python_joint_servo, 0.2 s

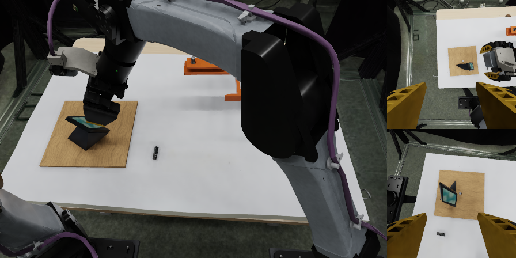R joints 52 127 119 -58 -24 -40, 267 225 147, -9 55 -83, 99 14 -1, 83. L joints 44 80 100 -91 19 42, 224 371 303, 46 -1 -89, -3 -100 -1, 80. Camera -85 -3 556, 58 6 -81, 6 -100 -3
right.servo_j([0.913, 2.218, 2.082, -1.006, -0.419, -0.703])
right.gripper.move(0.083)
left.servo_j([0.769, 1.388, 1.754, -1.581, 0.333, 0.738])
left.gripper.move(0.080)

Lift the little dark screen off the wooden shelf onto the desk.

right.servo_j([0.956, 2.361, 2.271, -1.072, -0.446, -0.704])
right.gripper.move(0.082)
